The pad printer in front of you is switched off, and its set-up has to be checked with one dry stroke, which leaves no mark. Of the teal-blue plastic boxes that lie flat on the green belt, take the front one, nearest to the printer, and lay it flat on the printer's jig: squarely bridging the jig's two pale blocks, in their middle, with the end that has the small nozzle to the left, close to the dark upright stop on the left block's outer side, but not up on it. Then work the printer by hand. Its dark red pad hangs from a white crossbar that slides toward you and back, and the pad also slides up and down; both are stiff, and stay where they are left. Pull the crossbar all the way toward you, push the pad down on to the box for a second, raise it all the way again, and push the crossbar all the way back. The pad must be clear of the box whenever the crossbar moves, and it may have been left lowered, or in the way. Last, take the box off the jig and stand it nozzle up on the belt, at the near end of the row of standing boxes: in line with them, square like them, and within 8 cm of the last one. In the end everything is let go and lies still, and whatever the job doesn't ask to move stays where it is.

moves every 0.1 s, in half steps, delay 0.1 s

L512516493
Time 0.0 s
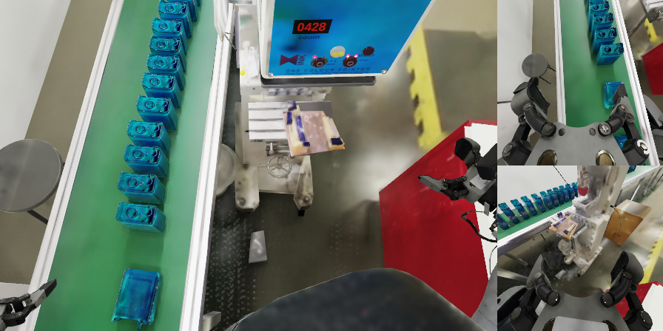C568 R598668321438524574576498565121e609693213 L391666259509558581599504486121e423674154

L525530487502500499500
L547558475503498497500e569512445
L562580467505498497500e596512431
L573598457501498496500
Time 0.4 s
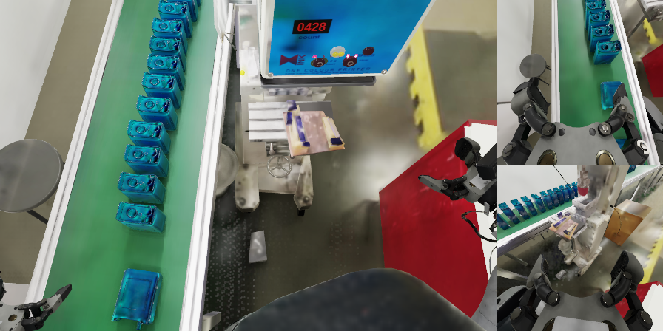C568 R598668321438524574576498565121e609693213 L401678254509555583599504487121e439678147

L577598459502498494500
L579592461504498495500
L577592460506498493500e645496477
L566576468504498493500e615482478
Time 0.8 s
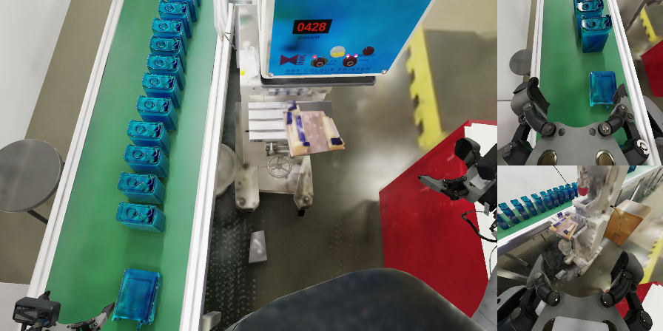C568 R598668321438524574576498565121e609693213 L414694247509552585599503488121e462680142

L555568469500498494500
L547554476503498497500
L542552479504496495500e547462468
L540548479e527462466
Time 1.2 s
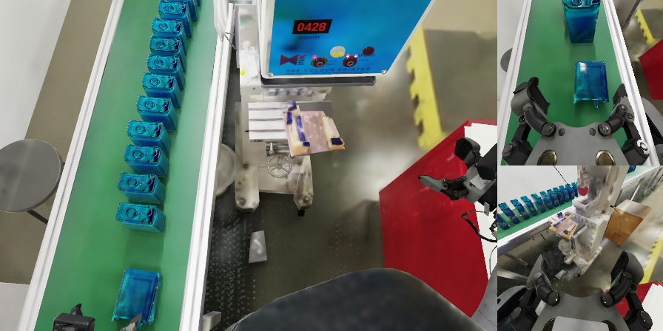C568 R598668321438524574576498565121e609693213 L425707242508550586599501489121e479676139

L533544481
L518524489
L507508496e500492492
Le495492490
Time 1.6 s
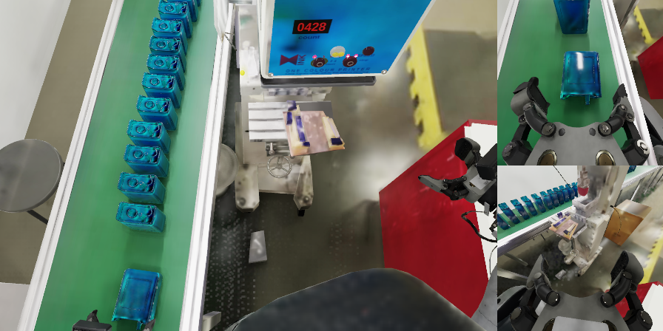C568 R598668321438524574576498565121e609693213 L428711240509550586599500490121e482672136

hold
hold
hold
R492496506503500497500 L502516501502504501500
R486494511505500491500 L501530502502508501500
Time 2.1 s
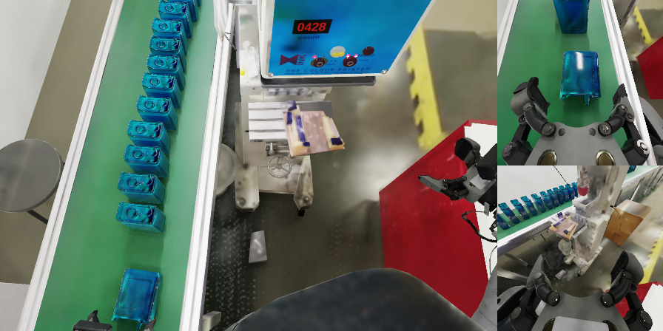C568 R598668321438525575577497564121e609693214 L428712240510550586599501488121e480672135

R469486520511496484500e515492505 L499548502501508498500e457498485
R456480527515494479500e520492508 L499558502500508500500e449496483
R449486522516490475500 L503550497496506499500
R447486522518490476500 L503532497
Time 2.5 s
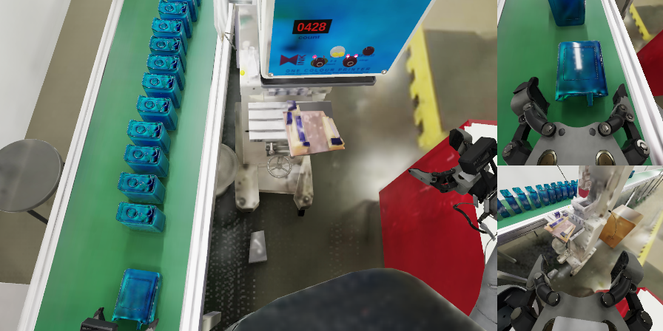C568 R590666327440527575572478566121e610692217 L428723240514550585599500483121e473671132

R446488521516488480500 L500512500500500500460e468484480
R443488516518484482500e515492513 L499504502500500500460e459474471
R444492512518484482500e525488508 L507482496500504500466
R446504507513482479500 L508462494499504502473
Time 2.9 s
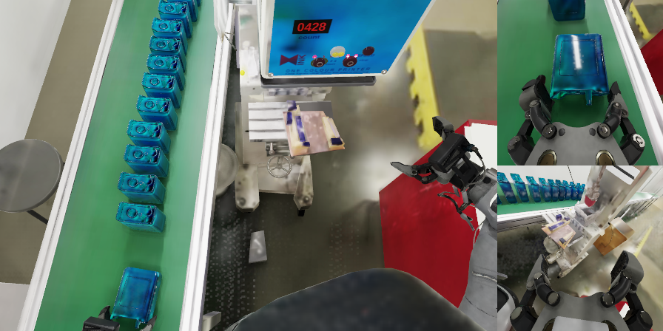C568 R581664330437526573563462568121e611692220 L428722240515550585599500483103e468668129

R444504504514480481500 L520424508505514510473e459454463
R446502505513478483500e560466501 L537400524509524517473e437444458
R448514499510476482500e564460503 L565416549512536522490
R451516496510476482500 L575442571515540527490
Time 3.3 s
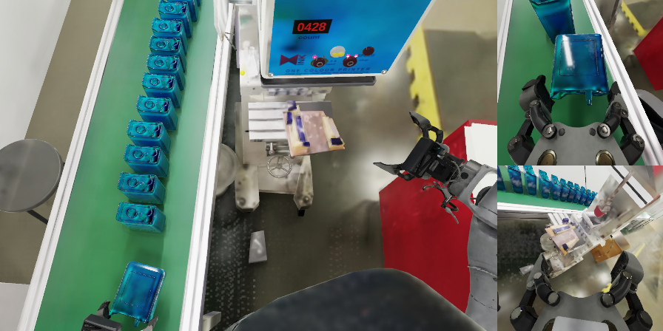C568 R570664331429527565546448572121e619687222 L435706245522548585594513469103e458663126

R452516492509476484500 L585452584515540525490e404518527
R452514492508476486500e547460516 L592454588516538524490e388518539
R453518490508474488500e549456519 L600462584512536522490
R456522487506474487500 L599462586513532521490
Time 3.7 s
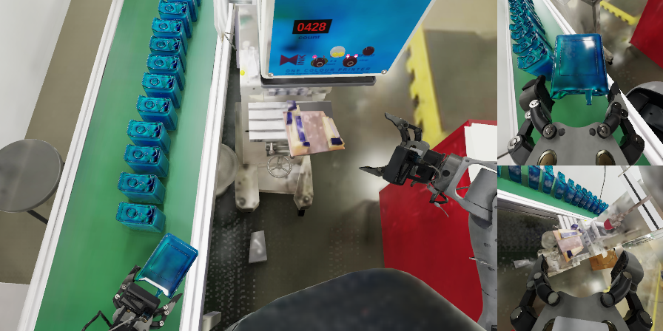C568 R558667328420530552526438574121e629679226 L455698264537546581577534446103e440669136

R459522483504474487500 L599462588513530519490
R459516483505472489500e538452532 L601462589514528517490e427552616
R462518482505472489500e540444535 L601464587514528517490e440548630
R464524481504472487500 L600468582511528518490
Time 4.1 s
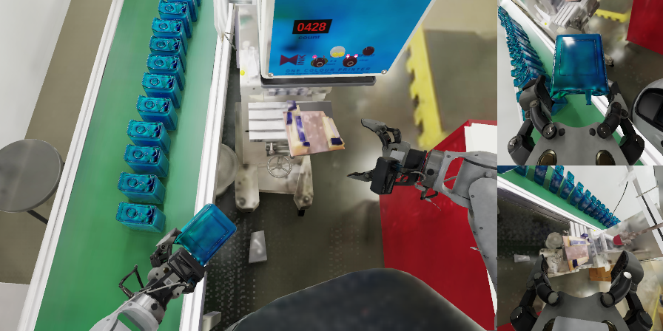C568 R550671324414534537506434575121e635671232 L475692281546545576560548435102e431680159

R467522479503472489500 L599466586512526516490
R467518479503472490500e527440544 L601464587512526516490
R468518480500472492500e530430547 L601466587512526516490e497514656
R473524477502472488500 L599464586512526516490e497494656
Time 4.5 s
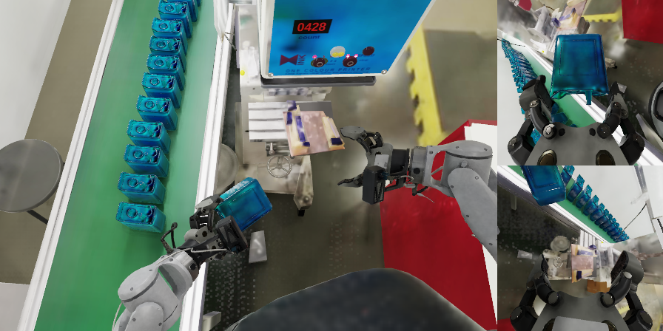C568 R543674320410538521489433574121e638663238 L492687296553546571543557430102e430686184

R481516486503480490500 L595468585509526517490
R486506492502488494500e507466525 L597466581510524516490
R494502498e514458517 L571472563509518511490
L548480542506512508490e490462574
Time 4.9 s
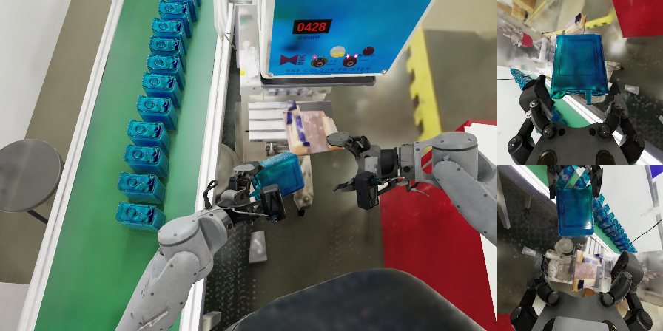C568 R540676318410541512479433571121e640657244 L510682311559548565525565429102e433683208

L521492521503504505490e479470542
Re503488503 L505498506
Re503488503
hold
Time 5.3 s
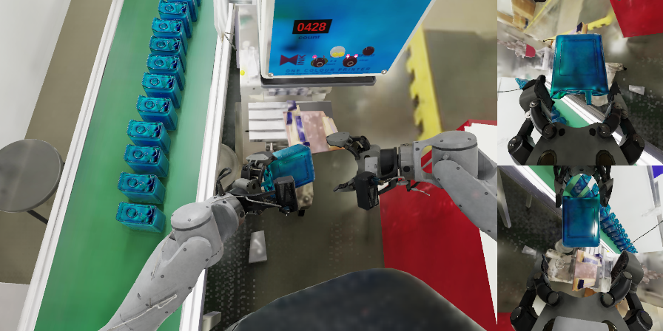C568 R540677318410542512478433571121e641654245 L513681314559549564522567429102e432680215

hold
hold
R489504503
R478512504499498502500
R458522506
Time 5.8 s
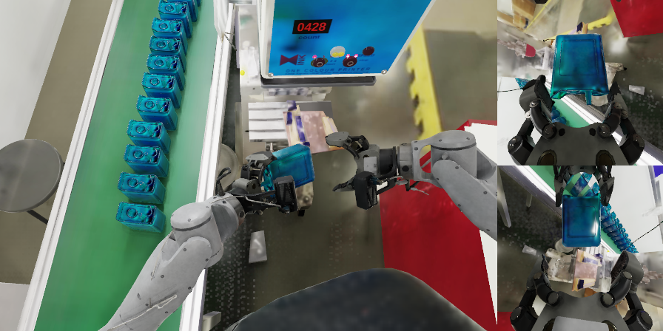C568 R537679319410542512478433571121e639655247 L513681314559549564522567429102e432680215

R443528508e474522532
R444522506e478510531
R457518504
R472508504
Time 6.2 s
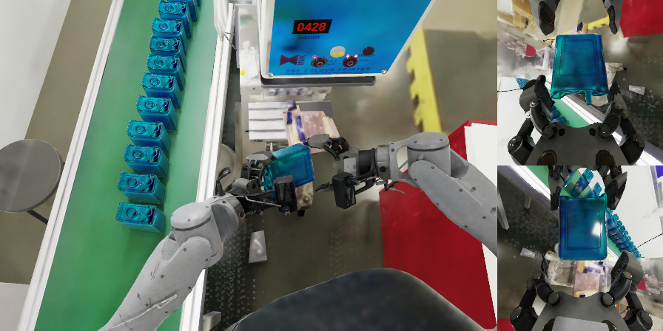C568 R528683320410542511478433571121e635659251 L513681314559549564522567429102e432680215

R479506502
R489504501502498501460e501488511
R496502499500498500460e506482508
R504502501501500498471
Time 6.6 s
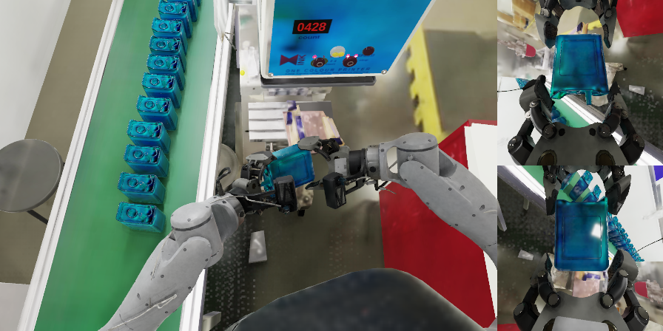C568 R526683320409541511478433571105e634660252 L513681314560548564522567429102e432680215

R504502501500500500476
R502502501500500500476
R501504502501502498476
R501504502
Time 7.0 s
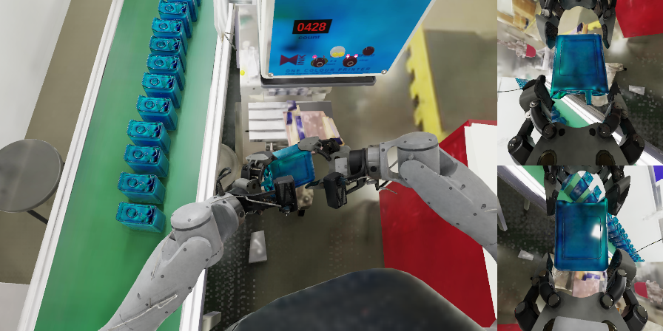C568 R526683320409541511478433571105e634659252 L513681314559548564522567429102e432680215

hold
hold
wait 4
L500500500498500499519
L500500500498500499519
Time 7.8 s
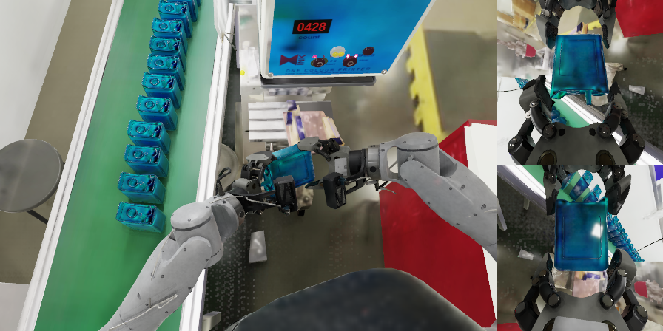C568 R526684320410541511478433571105e635659252 L512681314559549564522566429110e432680215

L499498502501500498516
R497496497
R497496497
R499496498
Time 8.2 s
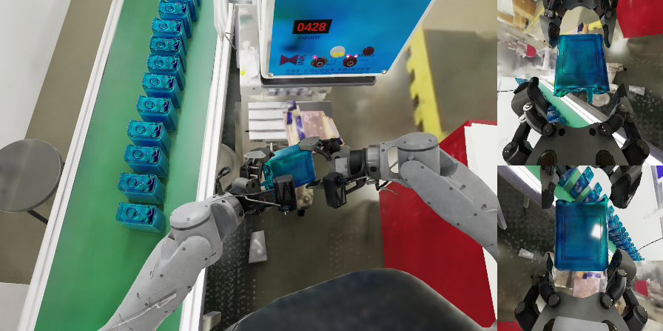C568 R526684320410542511478433571105e635659252 L513681314560548564523566429120e431680214

hold
R503496503498500499490 L483488480
R505496506496500499490 L463472462500502500500
R504496507 L473478473e454478486
R514490517493506496490e507474512 L470480474501502496500e445470481
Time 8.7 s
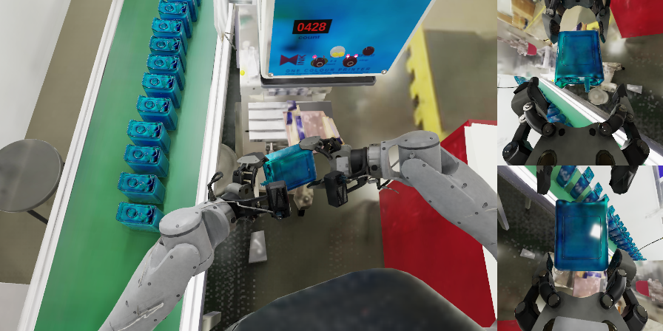C568 R527683321410542511478434572105e635657253 L508678309560548564523566428120e426678211

R525486526484510489490e507464517 L460476461501508496500
R538484534486510485490 L450470458501506496500
R537480536487510488490 L446478457499510489500
R537480538483510487490 L444482456501516484500e432454440
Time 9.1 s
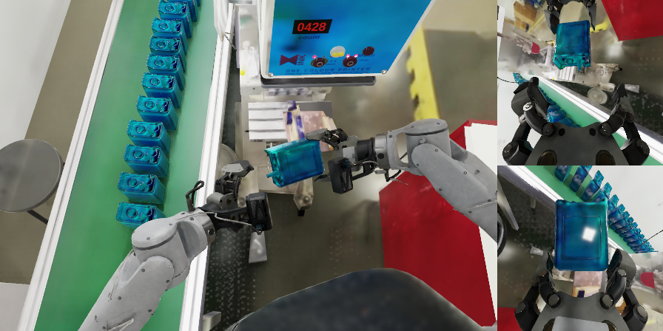C568 R534681326415552510478448582105e635651257 L498672300569543558522564426120e413671202

R531480535485510487490e503450526 L443492466500512487500e435446447
R533482535489510488490 L441494468498512487500
R535486536489510488490 L442490464499516483500
R532488533491508489490 L445496469498514487500
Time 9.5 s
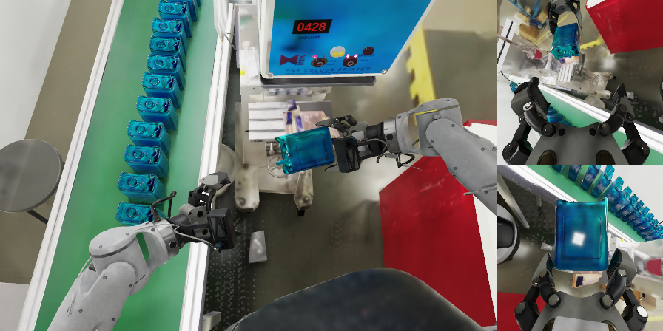C568 R539679331420559510480458588105e635643261 L489670293579535550521562424120e404663193

R527488527493506489490 L445496469498514487500e463444462
R527490527492506491490 L440494463499516483500e463438464
R524492524496506493490 L444500471497514489500
R527494529492508491490 L456500474497512489500
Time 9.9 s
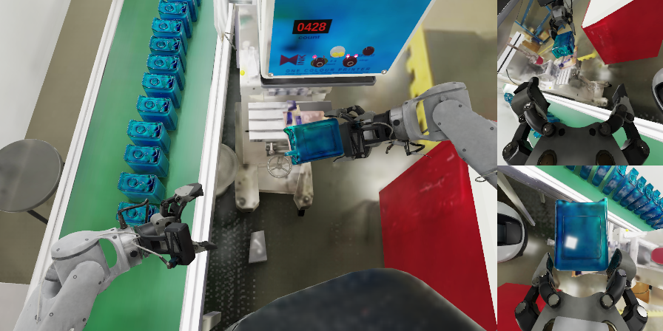C568 R545678336424564509482465592105e634629265 L477668285589525539519558421120e398654185

R530496532486508490490 L459494475500512487500
R537496544488508486490 L473502486498506493500e485468493
R537494551489508486490 L490504497e487470500
R524510559489506486490
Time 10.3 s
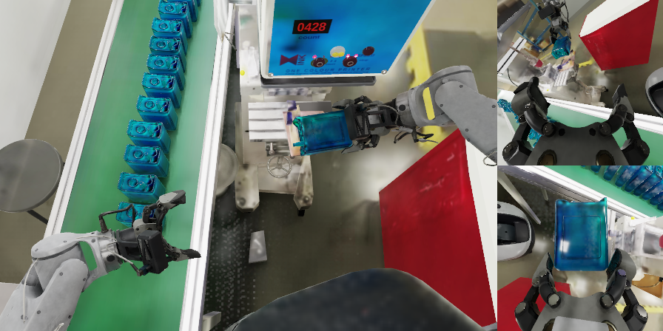C568 R550679343428569506485476596105e628618270 L473668283591521536518557420120e397651184

R512522564491504489490
R504518541495502490490
R501524530496500493490
R494526527 Le493480502
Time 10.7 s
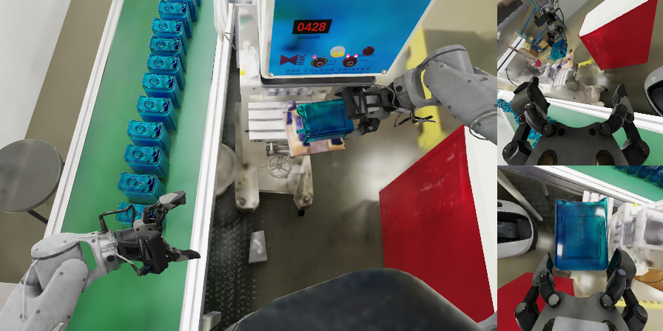C568 R551683353431572504486482597105e613609279 L473668283591521536518557420120e396648184

R496532528497500495490 Le493478504
R496526522495500496490e444502527
R498516514
R500518506
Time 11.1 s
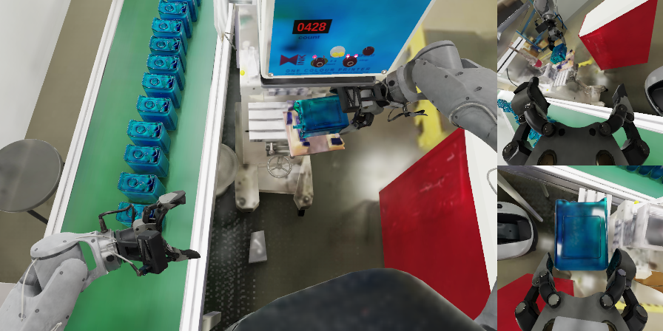C568 R551687356432573502486484598105e606610283 L473668283591521536518557420120e395647184

R499516504498500499490
R499516502
R499514502496500499490e474502509 Le495482503
R499512502e472500510 Le493482502
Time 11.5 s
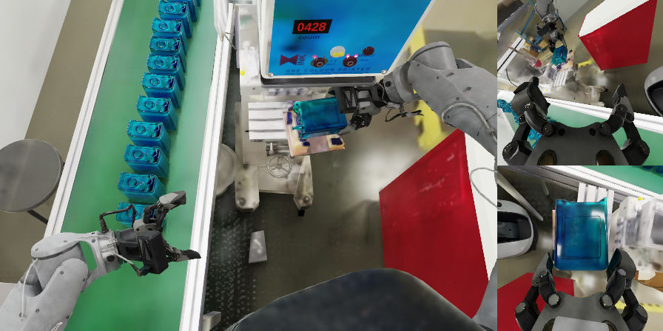C568 R550689357431572501487486598105e603611284 L473667283591521536518557420120e395646184

R501512504
R501512502
R499510502498500499490
R499506502e482502505
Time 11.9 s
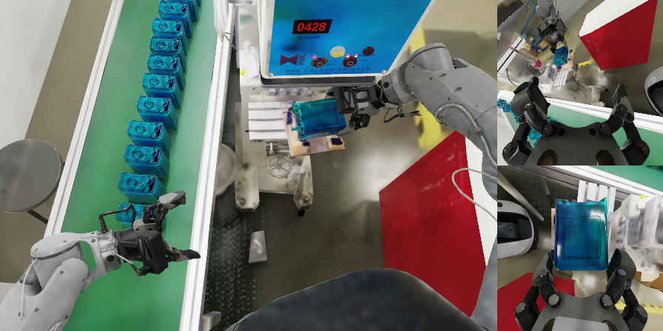C568 R550691357432573500486487598105e600611286 L473668282591521535518557420120e395645185

Re484498504
hold
hold
hold
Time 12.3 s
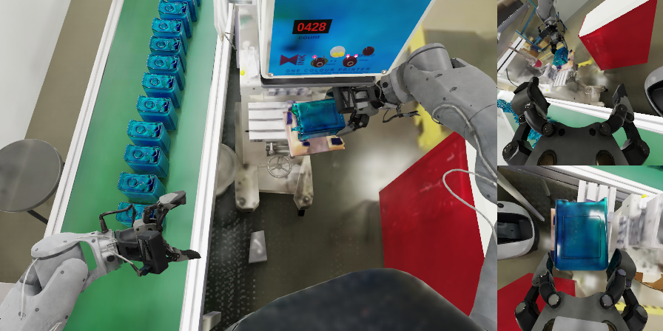C568 R550692357432573500486487598105e598612286 L473668283591521535518557420120e394645185

R502500501501500498517
R502500501501500498517
R500500500500500500514
hold
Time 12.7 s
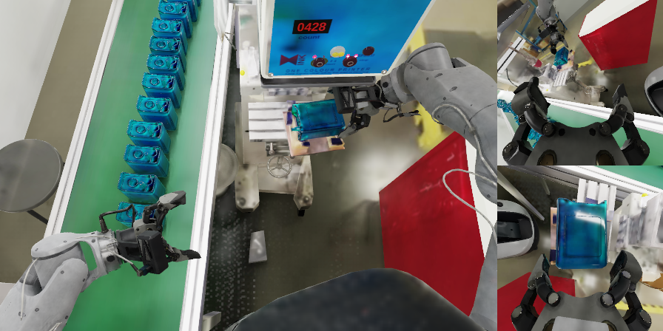C568 R550692357432574500486487598120e598611286 L473668283591521535518557420120e394644185

hold
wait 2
R515484500
R529468500
R539444516505514506500e513456483
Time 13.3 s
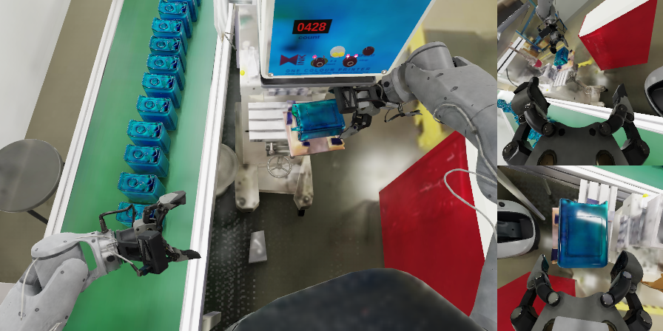C568 R553687358431572501488487598120e600608284 L473668283591521535518557420120e394644185

R541432525507528511500e530444471
R514446529510538516500
R490468534513546521500
R473486527510546522500
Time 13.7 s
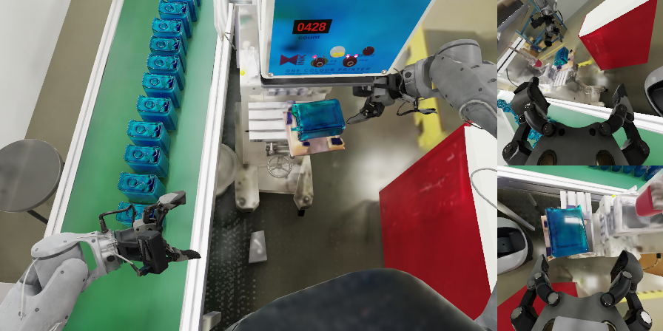C568 R554678366427562529519478596120e604600280 L473668283591521535518557420120e394644185

R471490527508544521500
R469490526508544521495
R467488528510544522495e527500487
R463490524510544522495e525510493
